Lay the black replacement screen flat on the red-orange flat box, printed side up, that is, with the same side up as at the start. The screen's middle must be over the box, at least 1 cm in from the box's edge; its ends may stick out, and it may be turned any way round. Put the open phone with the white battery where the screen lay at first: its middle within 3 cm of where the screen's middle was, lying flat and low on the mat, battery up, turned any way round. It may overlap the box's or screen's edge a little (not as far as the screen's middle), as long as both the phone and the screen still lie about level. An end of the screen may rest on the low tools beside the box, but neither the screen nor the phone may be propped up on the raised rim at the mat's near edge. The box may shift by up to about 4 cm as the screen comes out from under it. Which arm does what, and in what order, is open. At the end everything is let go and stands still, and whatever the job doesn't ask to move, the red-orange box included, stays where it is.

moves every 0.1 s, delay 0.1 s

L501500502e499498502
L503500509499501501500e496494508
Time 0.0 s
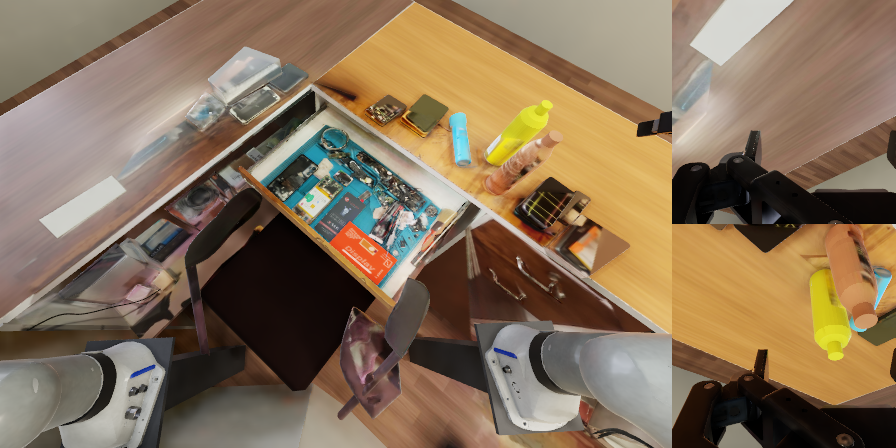C569 R633581324497587549400498498088e623540172 L329587309497589545400498496088e384531172

L507499520497502502500e492486518
L512500532495502502500e489479530
L519500541494503503500e487475539
L527503548494504504500e489475546
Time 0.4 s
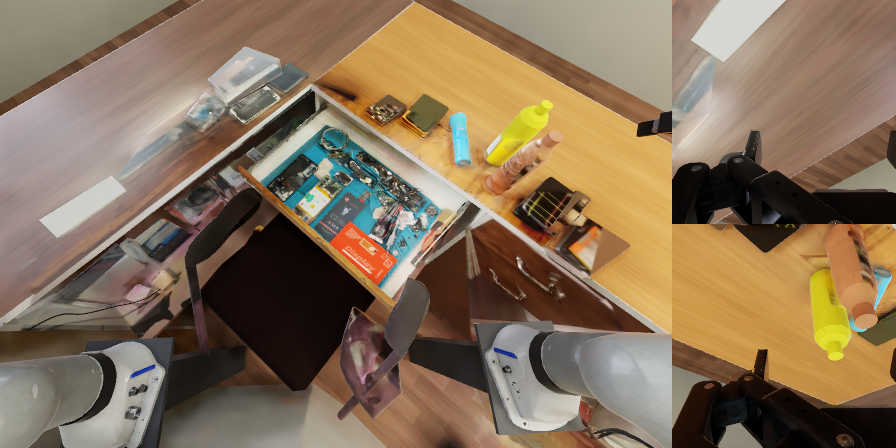C569 R633581324497587549400498498088e623540172 L333587318495591541400495500088e381525180

L537506555493505504500e491475553
L549511562493507505500e494476562
L563517567493509505500e498480569
L577525566494510504500e505486572
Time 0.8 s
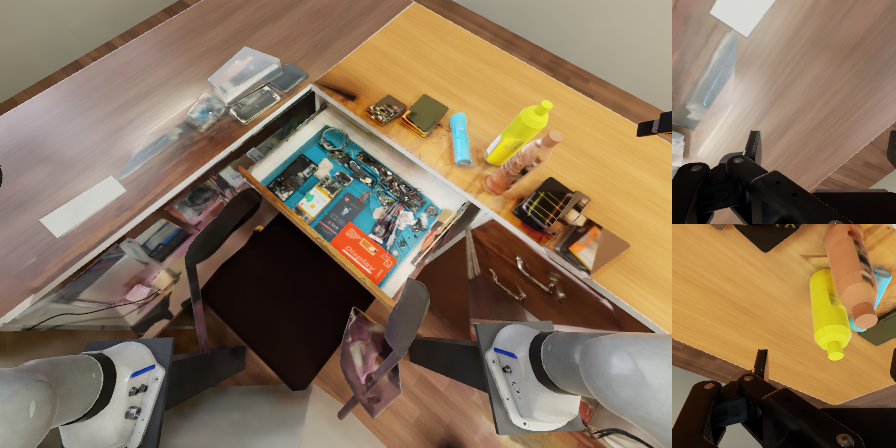C569 R633581324497587549400498498088e623540172 L352591341492594532401488511088e379516203

L590533561494511503500e513492574
L603541554493511503500e521499574
L615549543493512503500e527506573
L622556531494513502500e533514569
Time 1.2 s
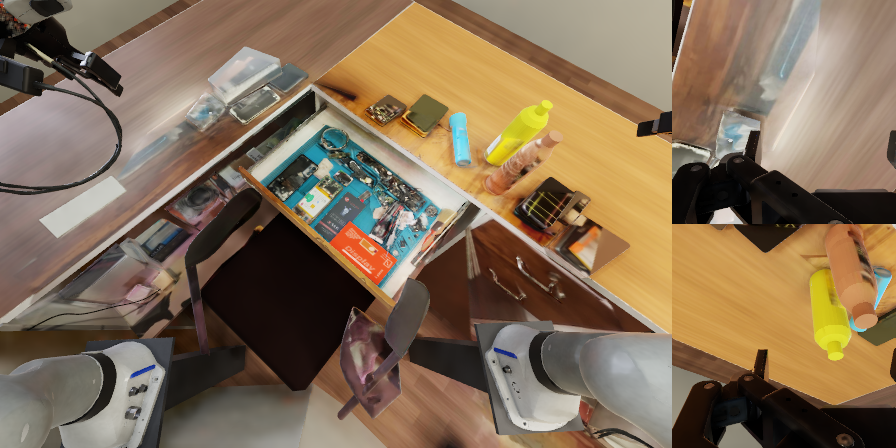C569 R633581324497587549400498498088e623540172 L400610366492597523407484533088e387515236

L624562514494512500500e537520561
L622565499493511499500e542525554
L620566485493511499500e546530546
L610565474492510498500e543532539
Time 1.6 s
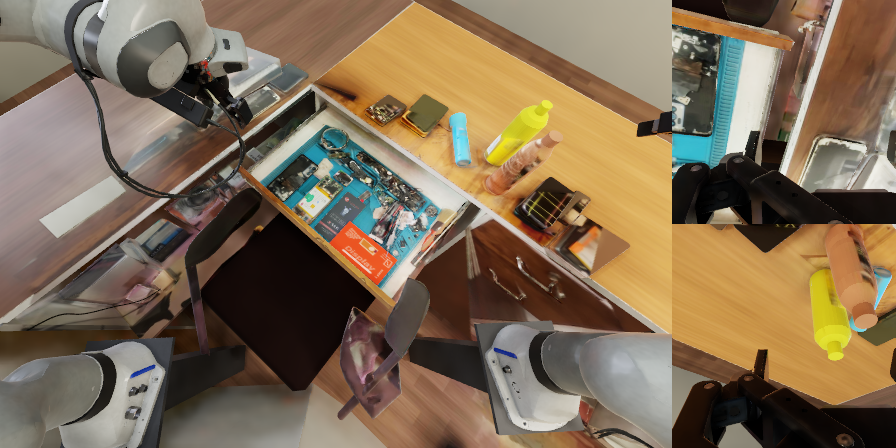C569 R633581324497587549400498498088e623540172 L448634366495599515414488549088e402522257

L596562465493509498500e540533530
L584555461493507498500e537531522
L570548460494505499500e532528516
L553538465495504499500e525524511
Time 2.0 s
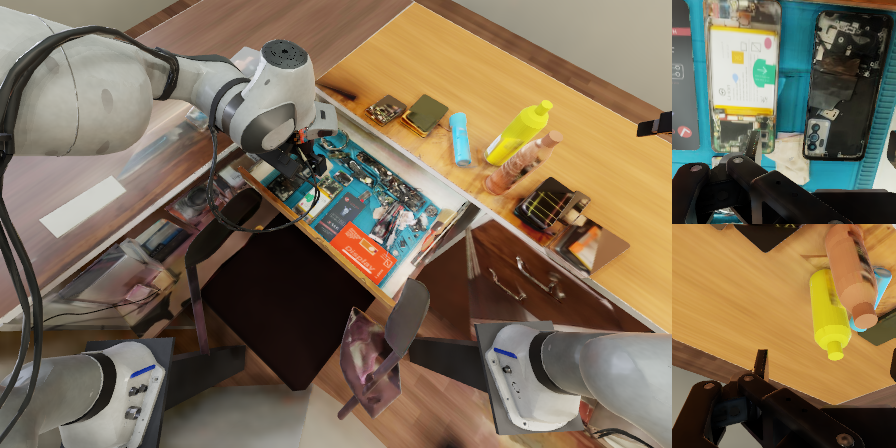C569 R633581324497587549400498498088e623540172 L487660349499600505421496561088e418535268

L536527474496503499500e517517507
L519514486e509510503
L507504496e503504502
hold
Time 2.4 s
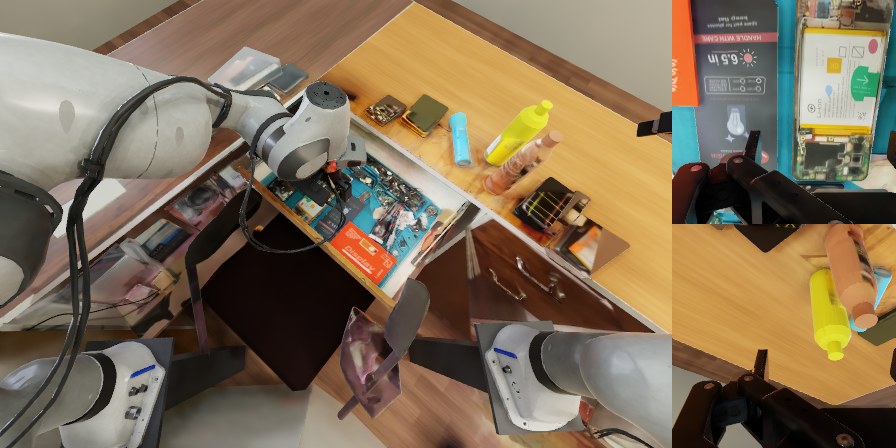C569 R633581324497587549400498498088e623540172 L501670339500600500423500564088e425542271

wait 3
R493505500499501500500 L497507503
R487510499498503500500 L495515506
R479516499497504500500 L495521509
R477517499497505500500 L497522510
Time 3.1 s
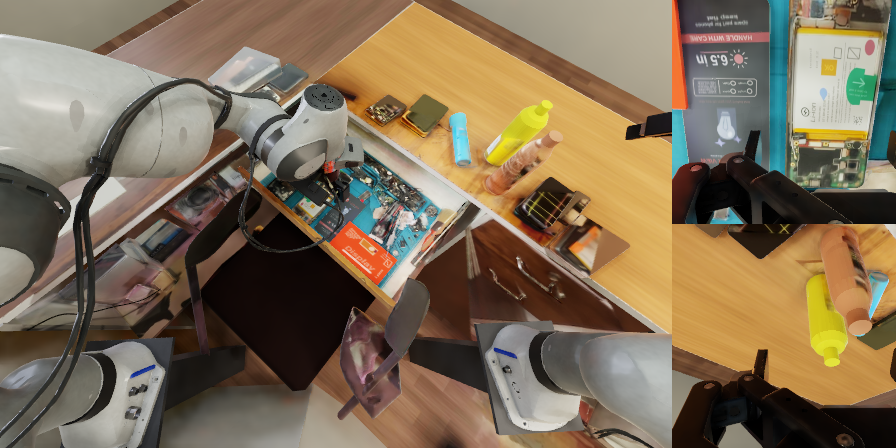C569 R629585323499588547400498501088e622540173 L499675341500600500423500564088e426544273

R475518499496505500500 L499516506
R476518499496505500500 L500513503
R476517500496505500500 L501508501
R476517500497505500500 L501506501
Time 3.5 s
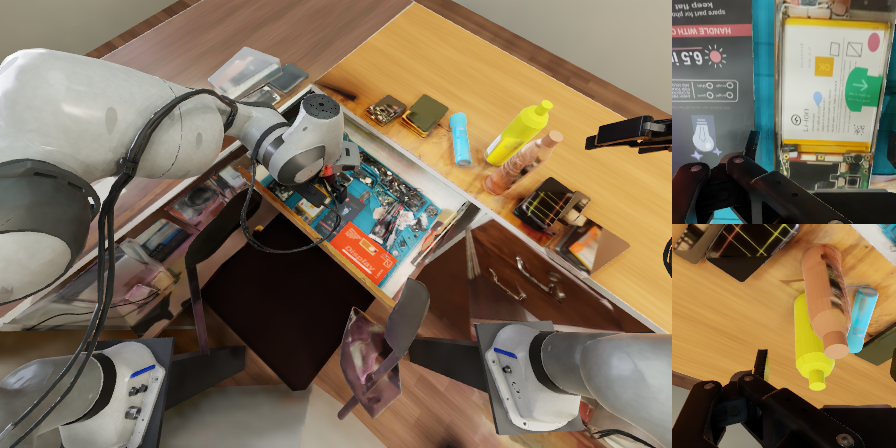C569 R620591323502591542400499508088e621538174 L499681342500600500423500564088e427547276

R475518499497505500500 L500503501
R476519499497505500500
R476518499496505501500
R476517499496505501500
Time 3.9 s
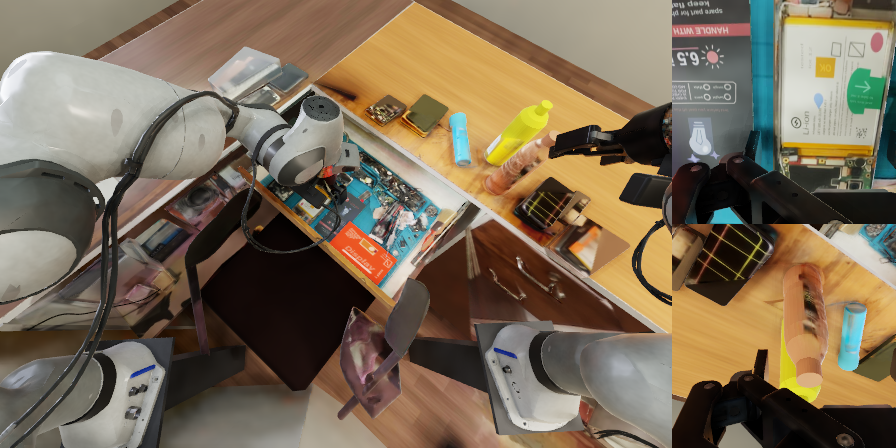C569 R609600322505593537401499516088e619535178 L498681342500600500423500564088e427548276

R476517499496505501500 L501501501500501500460
R475517499497505500500 L500501500500501500460
R475518500497505500500 L500500501500500500460
R475517500497505501500 L500501500500500500460
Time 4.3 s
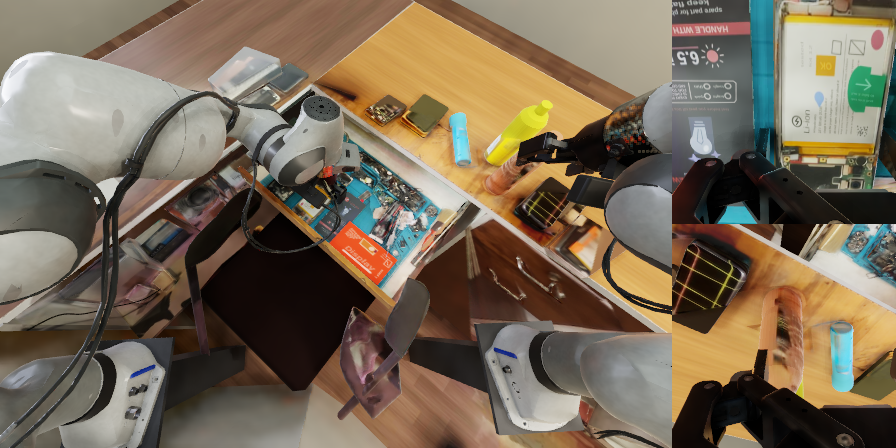C569 R600606321507594532403499523088e618531183 L499681342500600500423500564074e427548276

R476517499496505501500 L499502499500500500460
R476517499496505501500 L499502499500500500460
R475518499496505501500 L500494500500500500460
R475518500497504501500 L500486501
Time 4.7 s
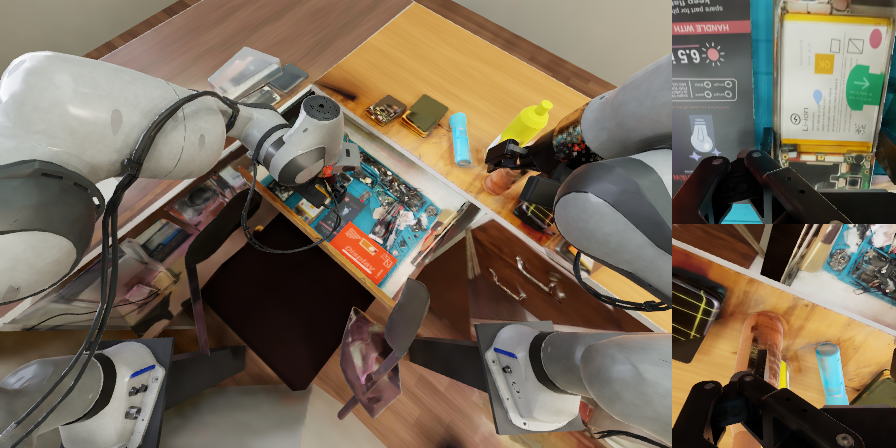C569 R591614321508596526405499530088e615526190 L499681343500600500423500564072e427548276

R476518500497504501500 L498475505
R476517500497505501500 L495469508
R476518500497505501500 L488476513
R476518501497505501500 L483485516
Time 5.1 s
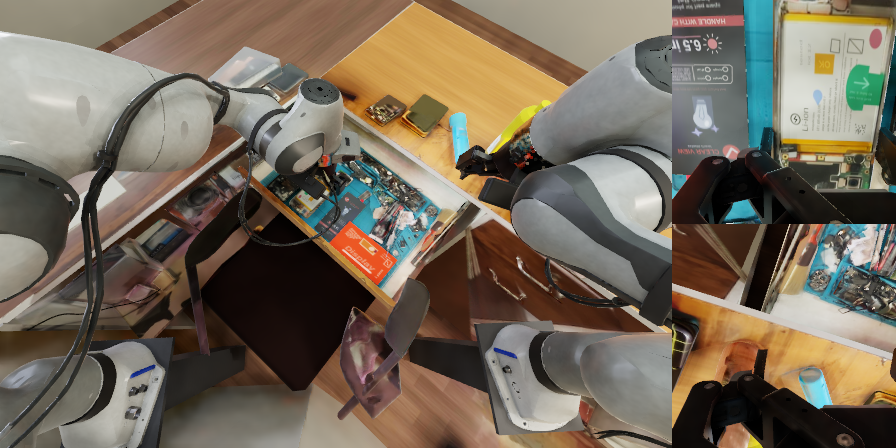C569 R579622320508598521407500537088e612521200 L496671346499600501423499564072e424544275

R476518501497505501500 L481491518
R476517502497504501500 L481491517
R476518502497504501500 L481490517
R477519502497504501500 L480491517
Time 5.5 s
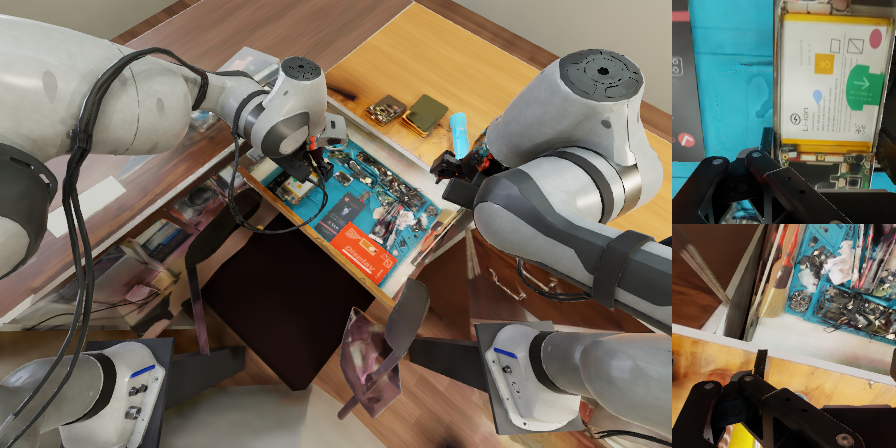C569 R569630320507599516410500543088e609517210 L488669354500600501423499564072e420543276

R477518503497504501500 L479491518
R477518504498504501500 L480491517
R477518504498504501500 L484492514
R477519503498504501500 L488493511
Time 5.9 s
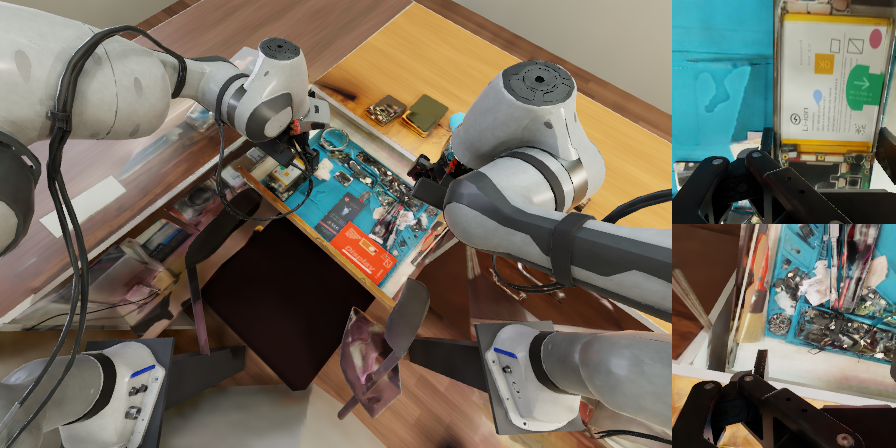C569 R561636321506599512412500548088e607515221 L480667361500600501423499564072e417542278

R477518503497504501500 L495495505
R477518504498503501500 L500496501
R477519505498503501500 L502497499
R477519505498503501500 L502497499
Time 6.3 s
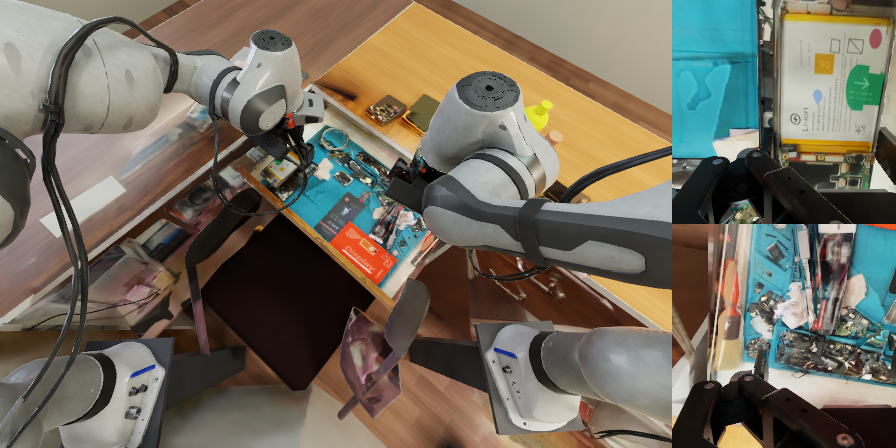C569 R551644322505600508415500552088e607514237 L478666364500600500423500564072e416542278

R476519505498503501500 L500498500
R477518506498504501500
R477519505499504501500
R477518505499503501500
